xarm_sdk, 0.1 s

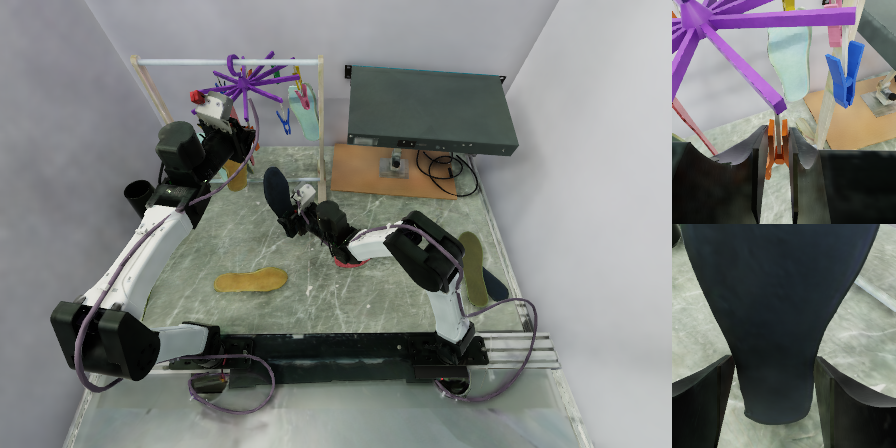R 371 125 107, 61 78 -15, 78 -62 -1, 58. L 427 189 368, 91 -41 -1, -41 -91 0, 13. Camera -123 6 856, 52 -3 -85, -2 -100 2
right.set_servo_cartesian([371.1, 124.7, 106.7, -177.4, -81.5, 49.0])
right.set_gripper_position(574)
left.set_servo_cartesian([426.6, 188.9, 368.2, 158.5, -89.6, -2.7])
left.set_gripper_position(133)

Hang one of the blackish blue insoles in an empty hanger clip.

right.set_servo_cartesian([389.7, 143.8, 135.9, -238.6, -87.2, 113.8])
right.set_gripper_position(172)
left.set_servo_cartesian([426.6, 188.7, 364.4, 154.7, -88.6, 0.8])
left.set_gripper_position(0)
